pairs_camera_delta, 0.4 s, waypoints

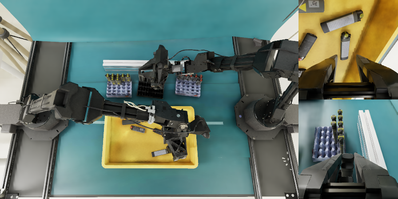R -35 -119 779, -92 4 40, 8 -96 28, 20. L 75 185 716, -12 60 79, 28 78 -56, 31. Camera 806, 1 -29 -96

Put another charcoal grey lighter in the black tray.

R: grip=-16 | L: position x=+2 y=+9 z=-11 rotation rx=+11.6 ry=-3.9 rz=+5.9 grip=+1
